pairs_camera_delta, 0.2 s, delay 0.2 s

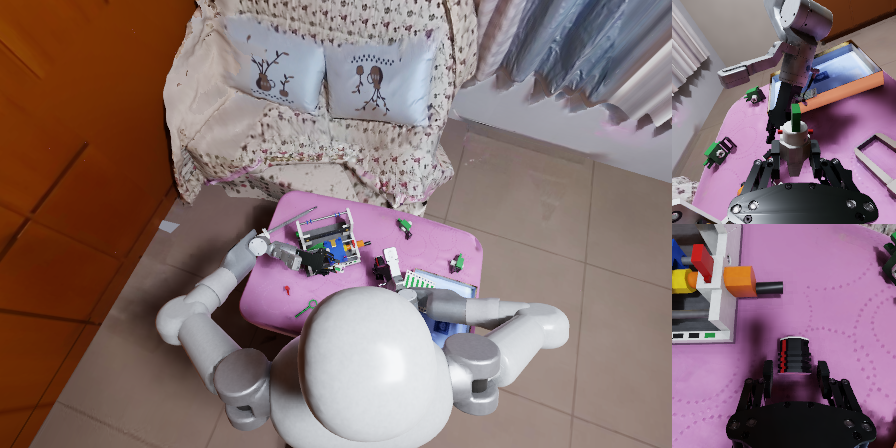R 175 158 1249, -18 -37 91, 97 -23 10, 43. L -6 140 1111, 96 27 4, -27 96 7, 28. Camera 1262, -2 -37 -93

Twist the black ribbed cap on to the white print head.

R: position x=-2 y=-1 z=+16 rotation rx=+0.0 ry=-0.1 rz=+0.2 grip=+1 | L: position x=+0 y=+0 z=+0 grip=-28
